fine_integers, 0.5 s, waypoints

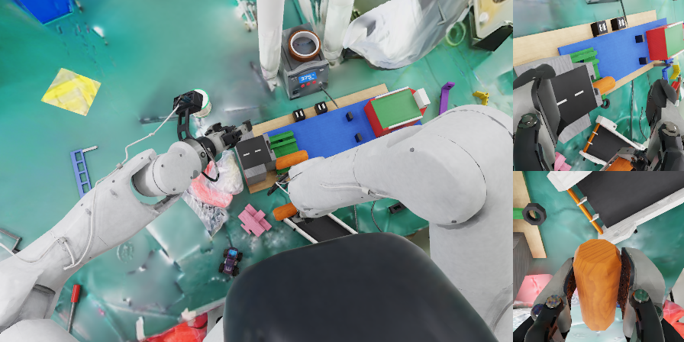R 276 -109 126, -2 0 -100, -99 -12 2, 35. L 479 2 240, 44 -65 -61, -18 -74 65, 70. Camera 193 25 1044, 21 -5 -98, -25 -97 0
27571,-10944,12585,23457,-20776,-215,3471,47877,232,23962,23104,-55,6384,6999

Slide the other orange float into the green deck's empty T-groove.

40139,-18485,12832,23231,-21163,-42,0,47882,231,23949,23106,-46,6389,7024
